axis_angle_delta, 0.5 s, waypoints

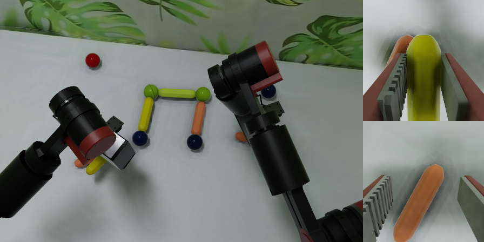R 481 -183 59, 17 -39 -90, -91 -41 0, 46. L 414 141 53, 15 -5 -99, -54 -84 -5, 21. Camera 55 -34 932, 44 3 -90, 6 -100 0

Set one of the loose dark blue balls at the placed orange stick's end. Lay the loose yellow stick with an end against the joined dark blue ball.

right gripper: 4.5
left position: -0.6 -5.0 2.4; rotation: -0.20 -0.27 0.94 28.1; gripper: 0.0
